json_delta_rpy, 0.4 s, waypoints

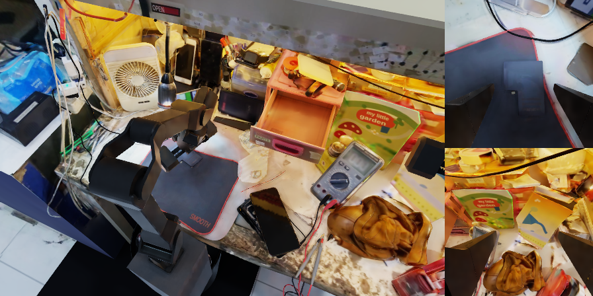R 348 -225 280, 77 1 -63, 2 -100 1, 86. L 259 353 41, 10 42 -90, 97 -25 -1, 83. Camera -95 4 720, 50 30 -81, 49 -87 -2

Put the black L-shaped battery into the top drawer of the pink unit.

{"right": {"position": {"x": 0.0, "y": 0.0, "z": 0.1}}, "left": {"position": {"x": 4.9, "y": 13.0, "z": -24.2}, "rotation": {"roll": -0.1, "pitch": 0.0, "yaw": 0.6}, "grip": 0.97}}
